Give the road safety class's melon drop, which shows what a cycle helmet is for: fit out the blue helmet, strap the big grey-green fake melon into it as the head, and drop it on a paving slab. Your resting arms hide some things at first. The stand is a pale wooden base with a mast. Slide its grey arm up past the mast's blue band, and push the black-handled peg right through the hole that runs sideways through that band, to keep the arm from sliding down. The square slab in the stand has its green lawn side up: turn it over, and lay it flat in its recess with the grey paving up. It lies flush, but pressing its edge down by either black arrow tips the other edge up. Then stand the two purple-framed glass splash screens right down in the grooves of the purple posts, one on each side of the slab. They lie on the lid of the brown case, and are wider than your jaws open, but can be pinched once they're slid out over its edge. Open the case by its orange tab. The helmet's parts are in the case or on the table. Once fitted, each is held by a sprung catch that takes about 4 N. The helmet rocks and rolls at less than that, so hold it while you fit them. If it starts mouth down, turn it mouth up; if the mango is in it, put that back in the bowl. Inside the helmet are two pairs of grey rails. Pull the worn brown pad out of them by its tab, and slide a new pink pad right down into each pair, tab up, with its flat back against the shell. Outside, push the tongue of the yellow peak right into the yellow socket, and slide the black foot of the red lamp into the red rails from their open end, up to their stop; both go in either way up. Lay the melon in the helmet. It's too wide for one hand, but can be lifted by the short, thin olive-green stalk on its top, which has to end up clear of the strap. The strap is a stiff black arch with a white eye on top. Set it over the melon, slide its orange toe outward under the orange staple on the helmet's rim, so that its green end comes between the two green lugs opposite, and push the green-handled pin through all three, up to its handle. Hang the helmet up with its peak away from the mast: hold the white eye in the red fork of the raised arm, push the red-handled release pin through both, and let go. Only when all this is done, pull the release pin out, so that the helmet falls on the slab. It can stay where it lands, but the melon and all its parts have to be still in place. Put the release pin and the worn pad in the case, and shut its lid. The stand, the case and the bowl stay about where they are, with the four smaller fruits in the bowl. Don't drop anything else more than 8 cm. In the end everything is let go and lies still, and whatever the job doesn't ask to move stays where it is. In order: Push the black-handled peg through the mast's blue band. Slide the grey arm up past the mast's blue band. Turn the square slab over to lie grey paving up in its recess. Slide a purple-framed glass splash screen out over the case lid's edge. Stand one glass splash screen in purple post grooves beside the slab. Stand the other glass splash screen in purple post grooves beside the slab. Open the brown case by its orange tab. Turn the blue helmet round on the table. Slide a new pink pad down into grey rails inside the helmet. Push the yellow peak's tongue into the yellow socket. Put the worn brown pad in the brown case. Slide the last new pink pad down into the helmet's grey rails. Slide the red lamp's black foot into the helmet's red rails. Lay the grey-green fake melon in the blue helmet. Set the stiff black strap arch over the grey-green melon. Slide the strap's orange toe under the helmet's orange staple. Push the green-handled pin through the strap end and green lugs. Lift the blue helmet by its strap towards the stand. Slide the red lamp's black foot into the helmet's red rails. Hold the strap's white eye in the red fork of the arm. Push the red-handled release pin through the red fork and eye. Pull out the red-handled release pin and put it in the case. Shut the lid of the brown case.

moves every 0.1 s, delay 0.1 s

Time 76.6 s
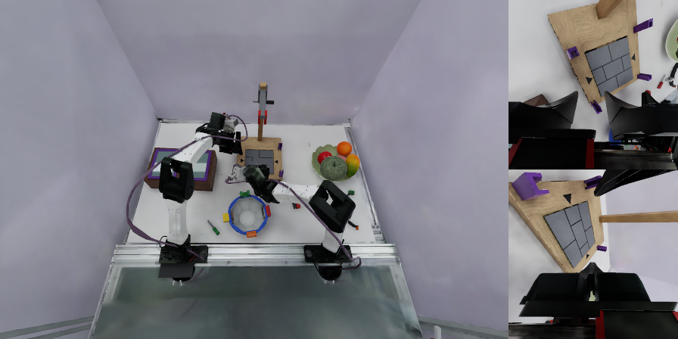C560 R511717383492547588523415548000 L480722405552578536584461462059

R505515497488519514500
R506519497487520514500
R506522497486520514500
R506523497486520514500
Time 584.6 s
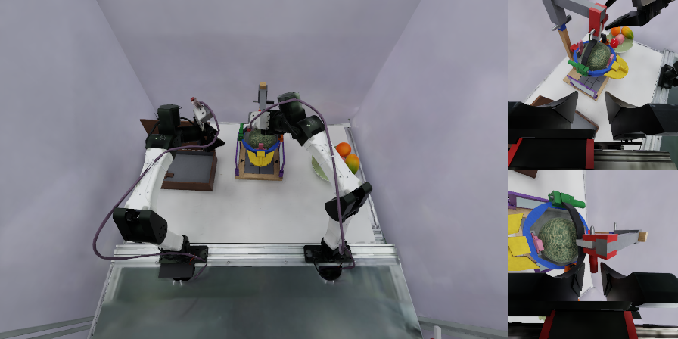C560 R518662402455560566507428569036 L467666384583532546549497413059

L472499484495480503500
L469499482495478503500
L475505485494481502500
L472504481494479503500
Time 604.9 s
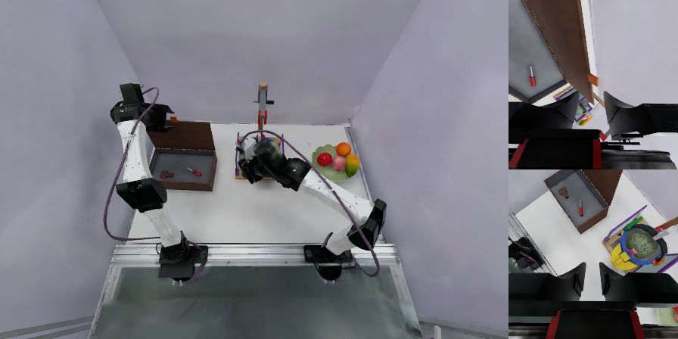C560 R492677353437560550563502577032 L414670412502576565511435575054

R546521486493506491500 L500502497498497495500
R537520490494506492500 L499502496498498496500
R537518490494506492500 L499502497498499497500
R538520488494505492500 L499502497499499497500
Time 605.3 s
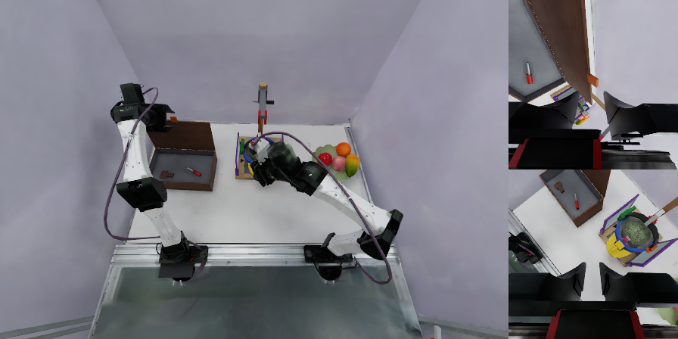C560 R503675349440561551566502575032 L415670412502576565508435576054

R543524486492506491500 L498502498
R537522489493505491500 L498502499
R531519490494504492500 L499502499
R525521491493503492500 L500502499
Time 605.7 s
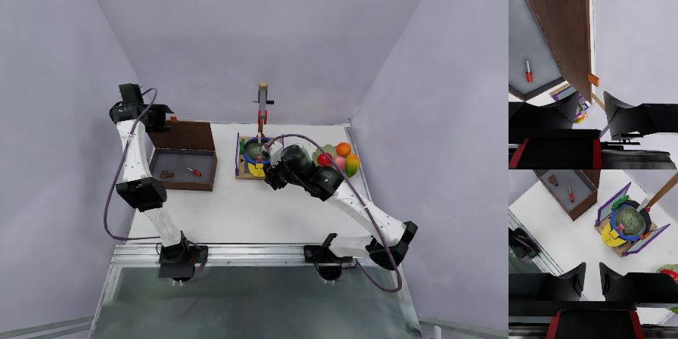C560 R513674346443563553569502572032 L414670411503576564506435576054

R524525492493503491500
R522524493493502492500
R519523494494502492500 L500497500
R516522496494501492500 L500496500
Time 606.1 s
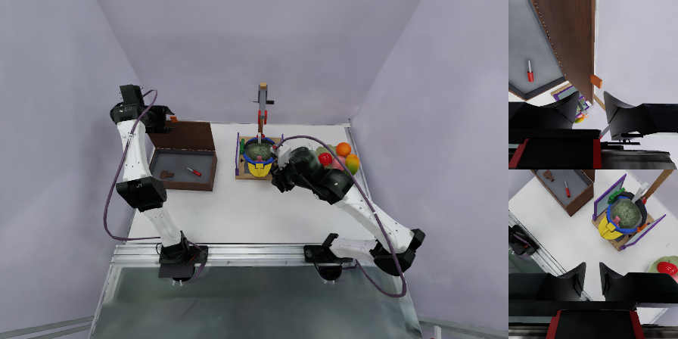C560 R520674343446565554571502570032 L414672411504578563505437577054

R513522496494501492500 L500495501
R512522497494501492500 L500495500
R512522497494500493500 L500495500
R512521497495500493500 L500495500
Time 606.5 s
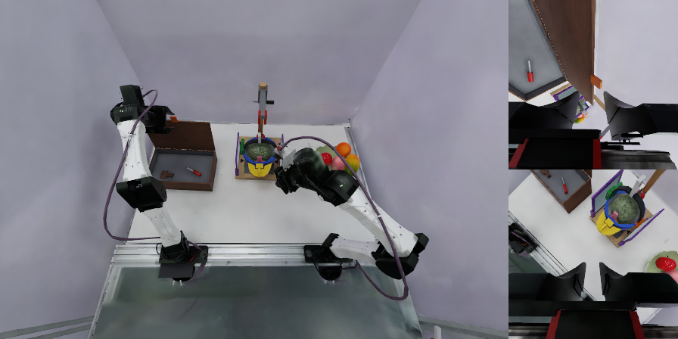C560 R522674342447566553572502569032 L414672411504577563505437577054

R510521498495500493500 L500496499
R506521499495500493500 L500496499
R503522500495500493500 L500497499
R502522501495500493500
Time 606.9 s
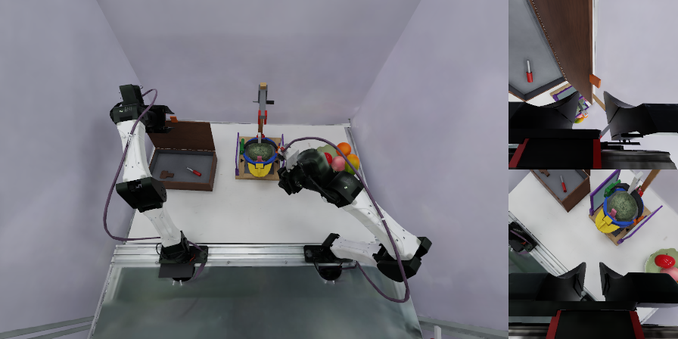C560 R525674341447566554573502569032 L414671411504577564505436576054

R502522501495500494500
R502522502495500494500
R501520502496499494500
R501514502497500495500
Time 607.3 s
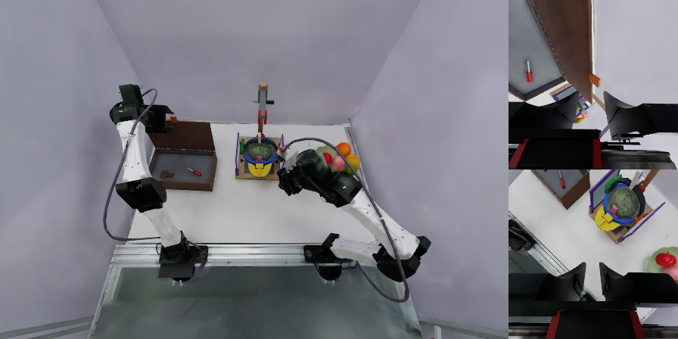C560 R525677341449568552573502569032 L414670411504576564505436576054

R500507501498499497500
hold
hold
R500498500
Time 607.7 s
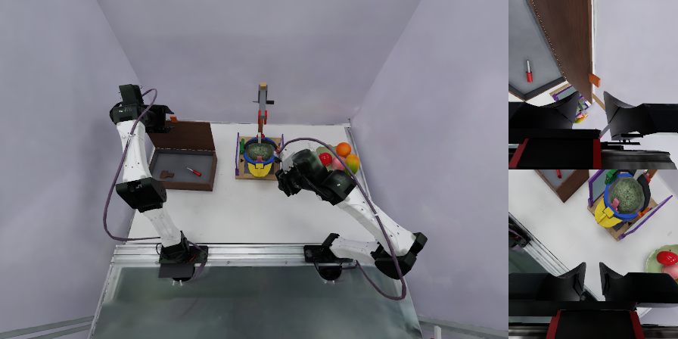C560 R525680341452572550572501569032 L414670411504576564505436576054

R499498500
R499498500
R499498500
R499498500
R499498501
R500498501
R500498501
R500498501
R499498500
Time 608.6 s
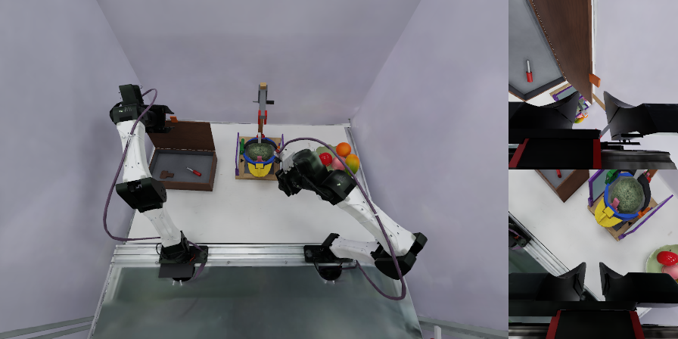C560 R525680341451572550572501569032 L414670411504576564505436576054

R499498500
R499498500
R499498500
R499498500
L500504504
L500508507
L500512511
L500516514
L500520516498501500500
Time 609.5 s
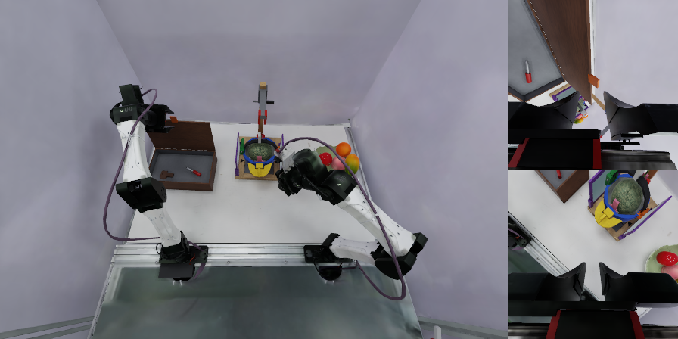C560 R525679341451572550572501569032 L414670412503576565506435576054

L500522517
L500525518
L500524519
L501521518
